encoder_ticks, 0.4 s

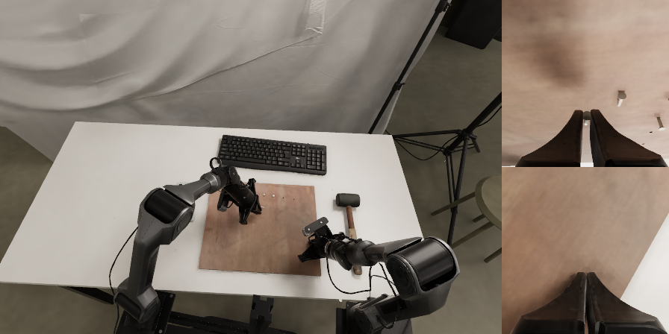R joints 33 93 -14 -8 -12 4, 222 -185 21, 41 24 -88, 51 -86 0, 0. L joints -24 121 -77 -42 46 -82, 323 3 45, -6 -47 -88, 99 -14 1, 6. Camera -104 15 946, 56 2 -83, 5 -100 1
2420,3101,1889,1952,1914,2089,0,1777,3423,1178,1568,2575,1112,6

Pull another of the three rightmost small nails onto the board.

2415,3120,1905,1951,1945,2089,0,1771,3456,1177,1549,2567,1116,0
